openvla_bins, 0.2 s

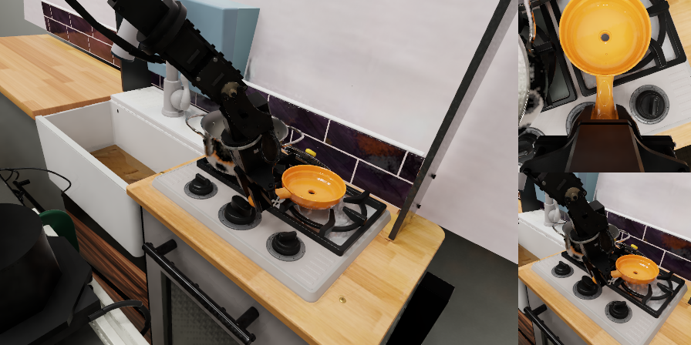R 0 30 441, 21 71 67, 49 52 -70, 22. Camera 314, 12 -84 -53

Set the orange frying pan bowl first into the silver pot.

134 116 114 127 127 130 0
